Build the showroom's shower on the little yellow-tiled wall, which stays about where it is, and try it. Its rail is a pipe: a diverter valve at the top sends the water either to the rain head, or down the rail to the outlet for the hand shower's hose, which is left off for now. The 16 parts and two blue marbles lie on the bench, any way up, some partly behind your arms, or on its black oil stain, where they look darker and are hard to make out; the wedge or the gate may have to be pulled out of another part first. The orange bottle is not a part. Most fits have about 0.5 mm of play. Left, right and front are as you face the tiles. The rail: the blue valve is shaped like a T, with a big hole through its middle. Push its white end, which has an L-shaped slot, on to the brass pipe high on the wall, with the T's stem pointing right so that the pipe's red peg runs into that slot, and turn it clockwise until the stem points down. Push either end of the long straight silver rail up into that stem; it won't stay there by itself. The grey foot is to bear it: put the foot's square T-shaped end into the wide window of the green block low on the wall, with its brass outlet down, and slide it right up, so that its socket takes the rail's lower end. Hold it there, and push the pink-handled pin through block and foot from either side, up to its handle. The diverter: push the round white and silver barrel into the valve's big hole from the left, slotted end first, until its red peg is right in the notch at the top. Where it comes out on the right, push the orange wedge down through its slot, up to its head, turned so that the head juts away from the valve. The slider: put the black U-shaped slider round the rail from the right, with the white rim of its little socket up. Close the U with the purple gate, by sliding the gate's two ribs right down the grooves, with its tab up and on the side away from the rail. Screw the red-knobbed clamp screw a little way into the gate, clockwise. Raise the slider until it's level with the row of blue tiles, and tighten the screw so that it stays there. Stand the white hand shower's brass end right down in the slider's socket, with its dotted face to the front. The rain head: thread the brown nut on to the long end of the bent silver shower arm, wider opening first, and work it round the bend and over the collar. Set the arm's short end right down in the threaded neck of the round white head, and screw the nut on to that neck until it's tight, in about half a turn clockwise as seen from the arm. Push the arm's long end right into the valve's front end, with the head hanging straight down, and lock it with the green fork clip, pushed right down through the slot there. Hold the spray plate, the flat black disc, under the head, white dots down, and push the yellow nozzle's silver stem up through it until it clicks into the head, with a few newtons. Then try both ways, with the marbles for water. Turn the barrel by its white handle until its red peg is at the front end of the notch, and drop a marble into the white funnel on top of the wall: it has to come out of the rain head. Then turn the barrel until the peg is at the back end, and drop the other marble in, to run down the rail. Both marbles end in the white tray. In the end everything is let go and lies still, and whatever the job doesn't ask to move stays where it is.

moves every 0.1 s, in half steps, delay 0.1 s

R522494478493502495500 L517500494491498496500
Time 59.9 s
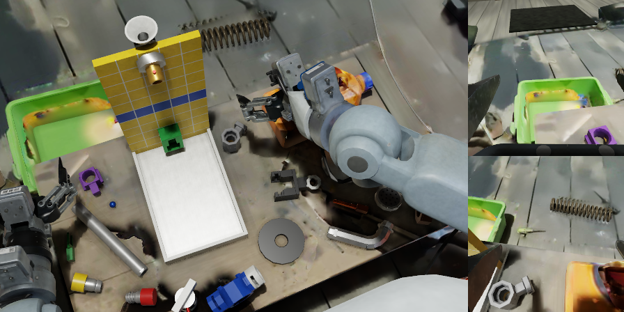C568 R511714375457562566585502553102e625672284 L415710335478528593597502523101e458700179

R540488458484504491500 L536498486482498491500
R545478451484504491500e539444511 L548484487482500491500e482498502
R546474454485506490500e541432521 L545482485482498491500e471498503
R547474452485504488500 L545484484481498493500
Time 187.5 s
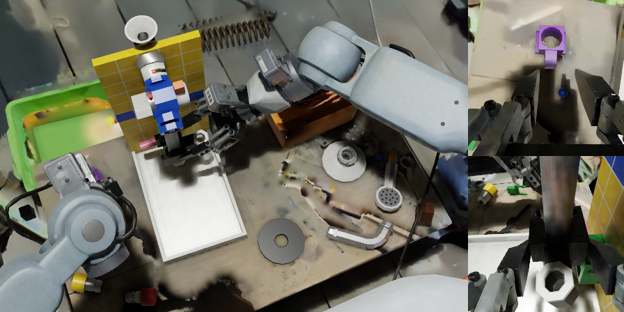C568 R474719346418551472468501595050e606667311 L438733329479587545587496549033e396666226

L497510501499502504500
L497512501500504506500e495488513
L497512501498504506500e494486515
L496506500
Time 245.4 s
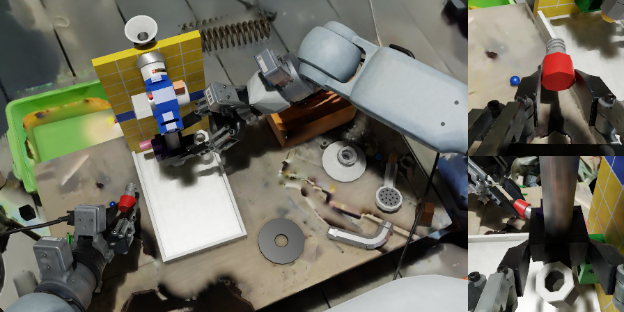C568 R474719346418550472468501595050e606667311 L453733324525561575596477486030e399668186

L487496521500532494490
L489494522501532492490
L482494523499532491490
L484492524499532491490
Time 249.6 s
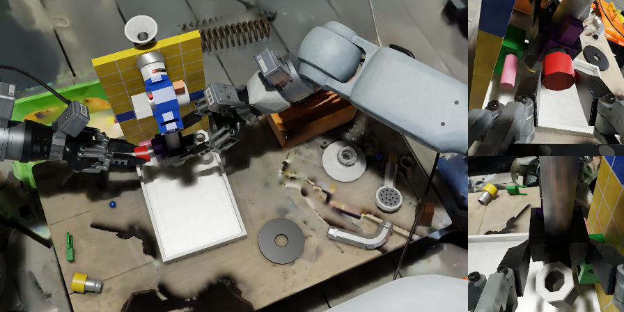C568 R474719346418550472468501595050e606667311 L461719340589545505528455415030e399654251

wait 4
L500502500515500506490
L500502500530500510490
L503500499536500512490
L503500499536500512490
L503500499536500512490
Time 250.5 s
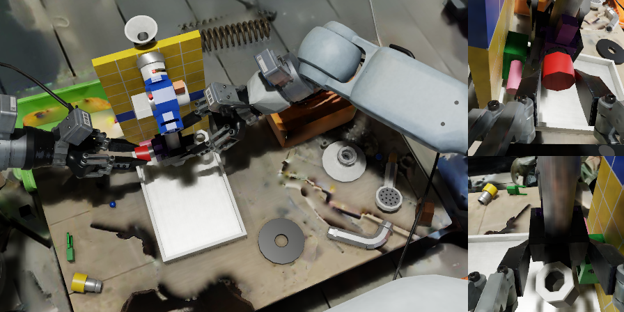C568 R474719346418550472468501595050e606667311 L461719341586549515530475408030e395653244

L501500498534500511490
L501500498534500511490
L501500498536500512490
L501500498536500512490
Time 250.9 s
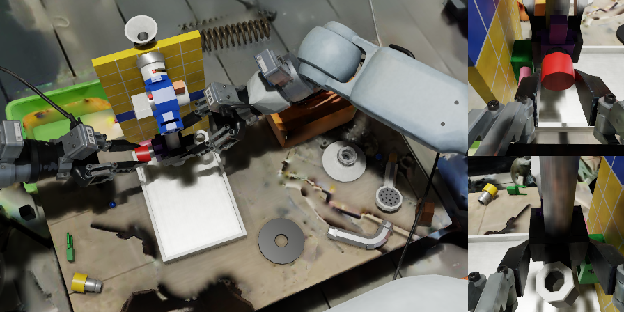C568 R474719346418550472468501595050e606667311 L461719341581551528531502405030e391653235

L503500499535500510490
L503500499535500510490
L501502498534500511490
L501500498534500511490
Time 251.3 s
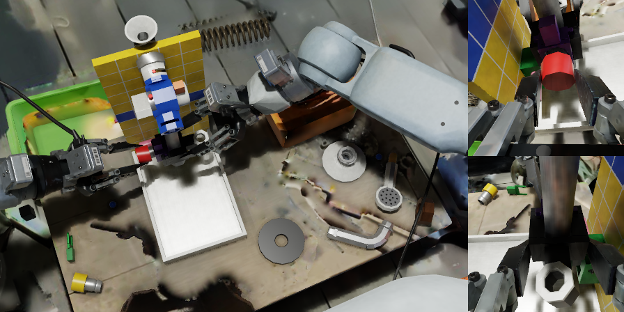C568 R474719346418550472468501595050e606667311 L461719341577548541530530409030e388653227

L501500498534498511490
L501502498534498511490
L501502498535500510490
L500502500535500510490
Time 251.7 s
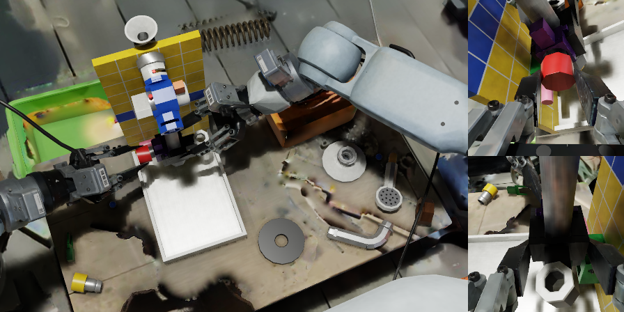C568 R474719346418550472468501595050e606667311 L461718341573542554526555421030e387653220

L500502500532500511490
L501502498532500511490
L500502500534498511490e508524473
L500502500534498511490e510526474
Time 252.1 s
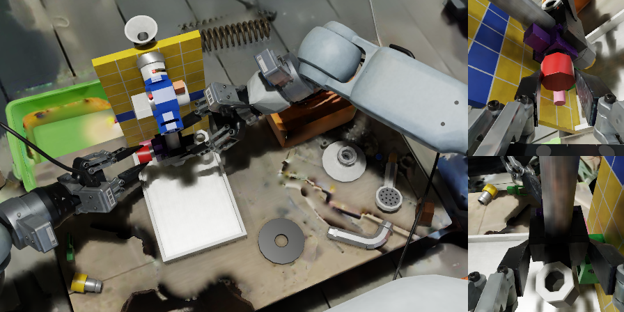C568 R474719346418550472468501595050e606667311 L461718342570533563520575438030e388655215

L500502500533498509490
L500502500533500509490
L500502500534500511490
L500504500534500511490
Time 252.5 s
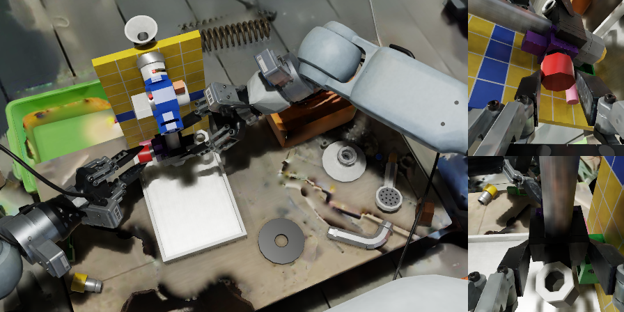C568 R474719346418550472468501595050e606667311 L461718342568521571514591460030e390660211

L500504500533500509490
L499506502533498509490
L499506502534498511490
L500506500534500511490
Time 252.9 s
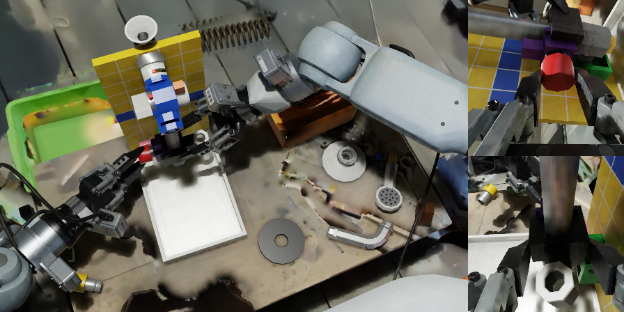C568 R474719346418550472468501595050e606667311 L461718342566508575506599485030e393665211

L500504500532500511490
L499506502532500511490
L501506503532500511490
L499506502527498508490
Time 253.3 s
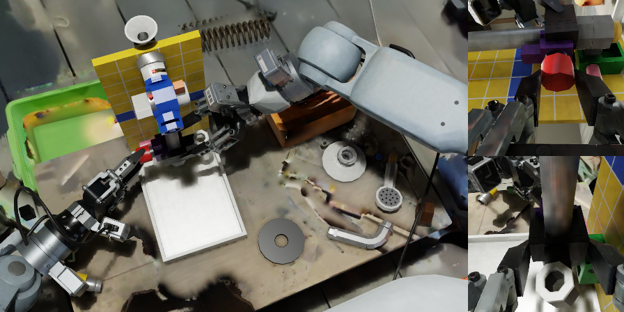C568 R474719346418550472468501595050e606667311 L461717342566494575497599511030e396670213

L499506502519498506490
L499506502509500504490
L499506502
L499504502
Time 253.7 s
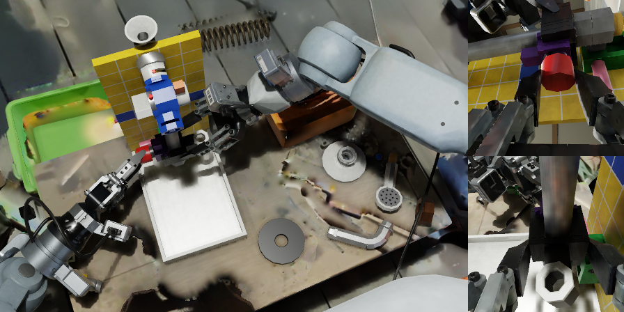C568 R474719346418550472468501595050e606667311 L461717341566487574494597522030e398673215

L501504503
L501504503
L499504502
L499504502
L501504503
L501504503
L499504502
L499504502
L499504502
L501504503
L497504501
L496504500
L496504500
L494504500
L494504500
L494504500
L494504500
L494504500
L494504500
L496504500
L496504500
L496504500
L496504500
L496504500
L496504500
L496504500
L496504500
L496504500498498499514
L496504500500498500506
L496504500
hold
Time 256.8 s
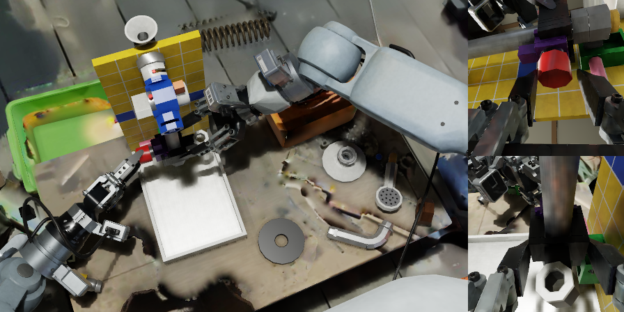C568 R474719346418550472468501595050e606667311 L460718342566488574493597522036e398672215

hold
hold
L496502490
L490502483
L485504483
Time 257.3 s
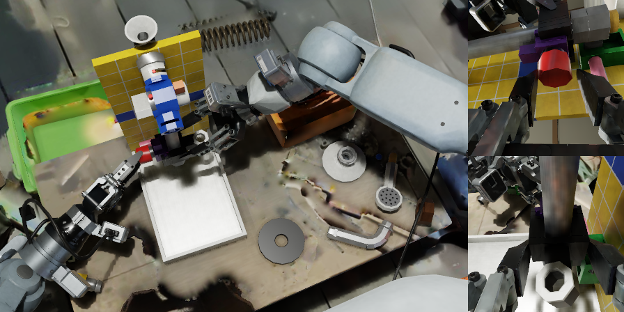C568 R474719346418550472468501595050e606667311 L460718341566487574493597522036e398672215

L489502485
L493502486
L493502486
L494500489
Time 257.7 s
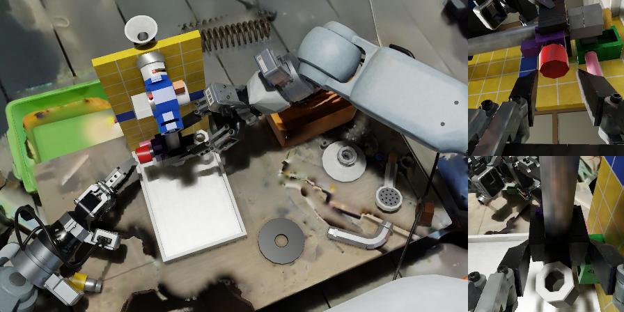C568 R474719346418550472468501595050e606667311 L457719338566487574493597523036e397671213

L496500490
L497500490
L499500491
L502500494
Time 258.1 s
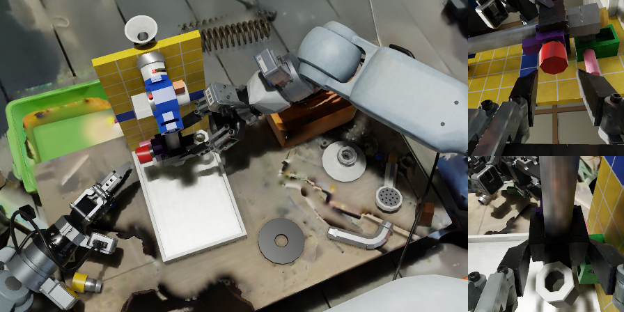C568 R474719346418550472468501595050e606667311 L455719337566488574493597523036e397671212

L503500497
L505498498
L505498498
L503498499
L503498499
L503500499
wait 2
L504498500
L504498500
hold
R500492500
R502482501499500497490
R502480501
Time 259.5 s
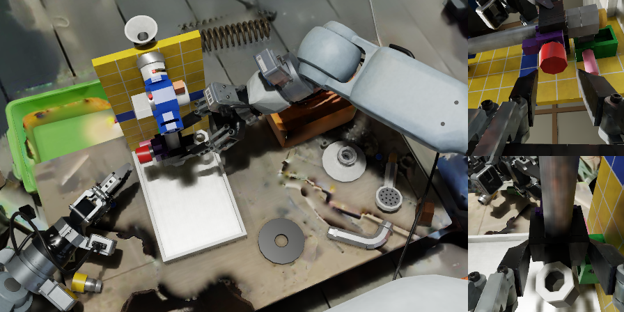C568 R474719346419551472468502595050e606667311 L455719336566488574493597522036e397671211

R500476500
R498478499
R498480499
R498482499
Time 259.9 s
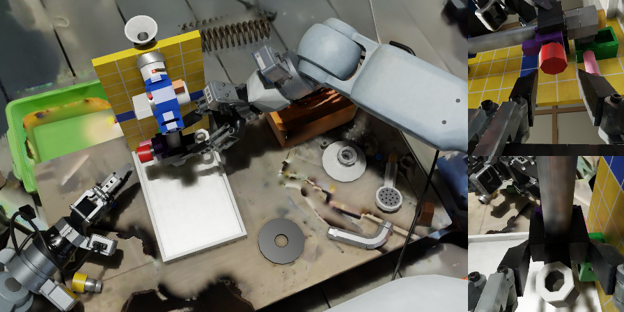C568 R475719346419552472469502595050e606666311 L455719336566487574493597522036e397671211

R499482497
R499482497
R498482499
R498482499
R498482499
R498482499
R498482499
R498482499
R498482499
R498484499
R499484497
R498484499
R498484499
R498484499
R498484499
R498486499
R498486499
R498486499
R498486499
R498490499
R498496499
R498498499
R498500499
hold
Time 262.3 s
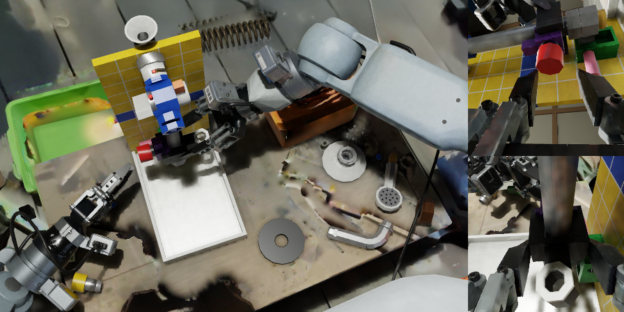C568 R475719346419552472468502595050e606666311 L455719336566487574493597522036e397670211

hold
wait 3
L504498501484502496500
L505496504471502491500
L506486502470500490500
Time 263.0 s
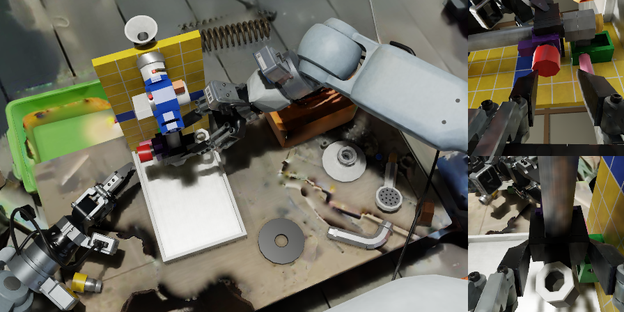C568 R475719346419552472468502595050e606666311 L456720337566492575496599514036e396669211

L507486503470500490500
L512484503470502490500
L509486506471502491500
L510488508481502493500
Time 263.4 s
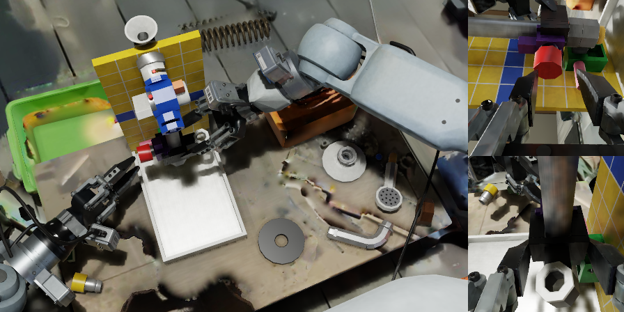C568 R475719346419552472468502595050e606666311 L458718338566505575504599490036e392664208

L510492513487500495500
L507496509492500499500
L510496506
L514500508
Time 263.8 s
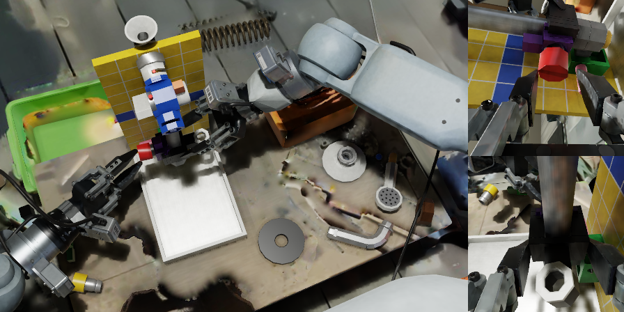C568 R475719346419552472468502595050e606666311 L459717340566510574507598481036e392663209

L515500510
L505500509
L501502507500498500505
L501504509500498500505
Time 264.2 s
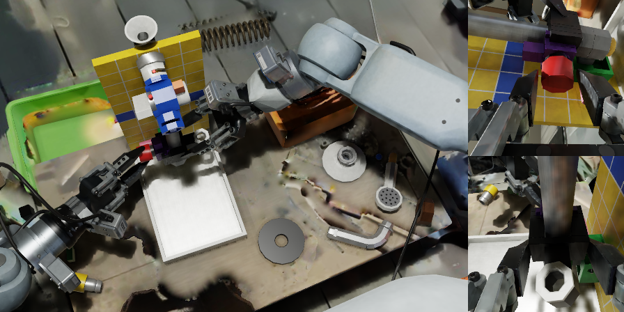C568 R475719346419551472468502595050e606666311 L462717341567509574507598481036e392664211

L500504504e496494511
L495504502e494492509
L491504501
L491504501
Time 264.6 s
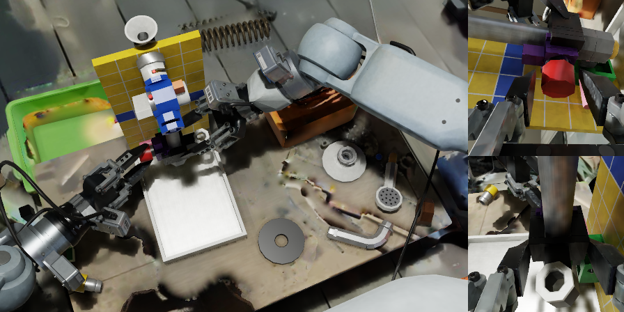C568 R475719346419551472468502595050e606666311 L463717342567509574507598481040e392663212

L491504501
L491502501
L491502501
L491502501
L491502501
L491502501
L494502500
L496502500
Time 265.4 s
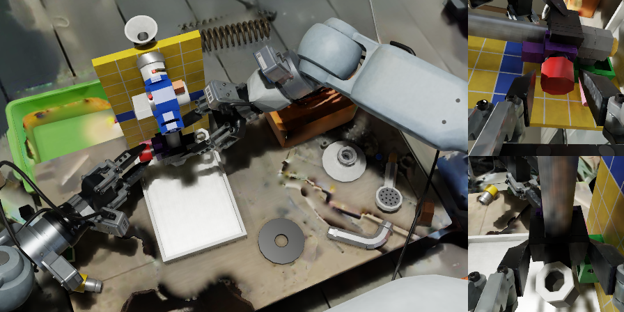C568 R475718346419551472468502595050e606666311 L462717342567509574507598481040e392663212

hold
hold
hold
L498502499500500500460
L500500500500500500460
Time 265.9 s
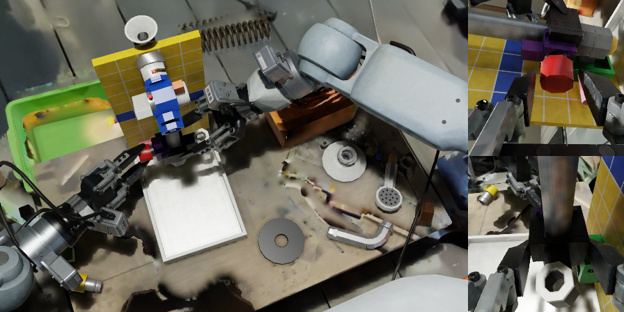C568 R475718346419551472468502595050e606666311 L462717342567509574507598481034e392663212

L500502500500500500472
L501502498500500500472
L501502498500500500472
L500502500484500496490
L501502498471502491490
L501500498469502492490
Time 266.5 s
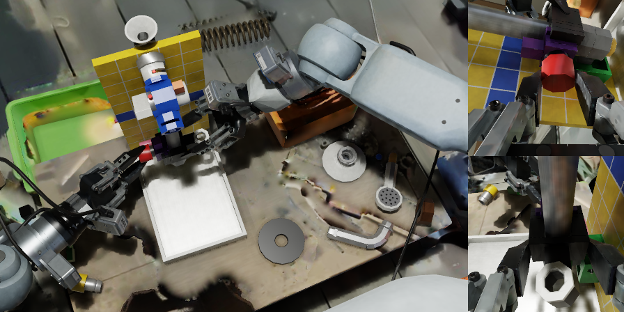C568 R475719346419552472468502595050e606666311 L462717342567513573510596474028e391662212

L501500498470502490490
L501500498470502490490
L501500498467500491490
L501500498467500491490
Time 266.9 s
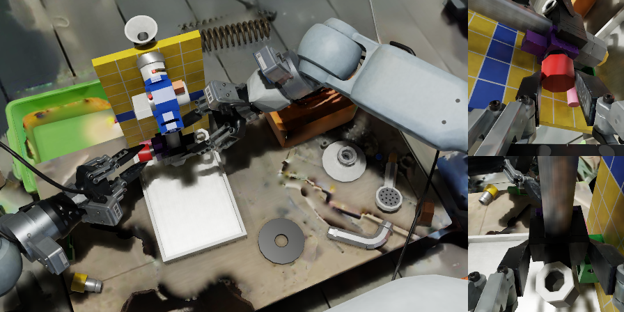C568 R475719346419552472468502595050e606666311 L462717342569524569518586452028e389658213

L501500498470502490490
L500500500470502490490
L499500502469502492490
L499500502469500492490
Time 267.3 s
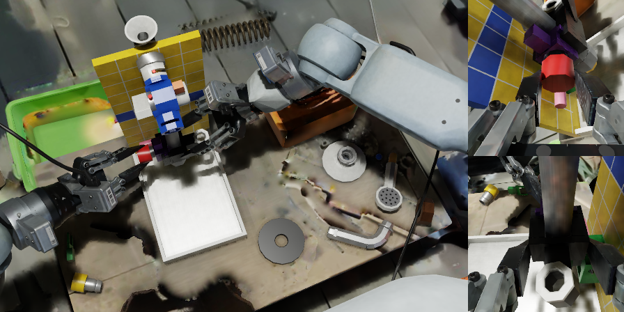C568 R475718346419551472468502595050e606666311 L462718342571534561524570433028e388655216

L499500502470500490490
L500500500468502489490
L499500502468502489490
L499500502477500493490
